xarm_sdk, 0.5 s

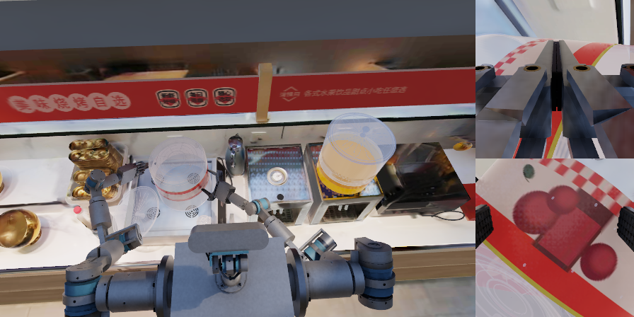R 612 118 312, 69 59 -41, -68 35 -64, 93. L 715 393 329, 67 -53 -53, 37 -38 85, 0. Camera -159 -5 1613, 56 -3 -82, -6 -100 0
right.set_servo_cartesian([612.4, 118.4, 312.2, -122.8, 40.2, -72.1])
right.set_gripper_position(850)
left.set_servo_cartesian([715.0, 392.9, 328.8, 121.8, -3.6, 49.5])
left.set_gripper_position(0)

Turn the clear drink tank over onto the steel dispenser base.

right.set_servo_cartesian([611.1, 116.9, 337.7, -123.2, 40.7, -72.7])
left.set_servo_cartesian([711.4, 386.9, 354.6, 120.4, -2.9, 48.3])
